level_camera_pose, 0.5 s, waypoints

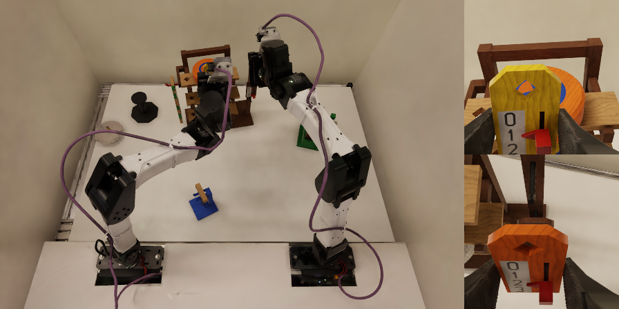R 92 644 680, -19 44 88, 98 -1 22, 39. L -57 586 614, -17 -16 97, 98 6 18, 40. Camera 964, 1 86 50, 100 -1 0
R523661420481544588598499522039 L486647404483484597598506518040

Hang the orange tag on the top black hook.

R521664425481544588598498522028 L486647404483484597598507518038
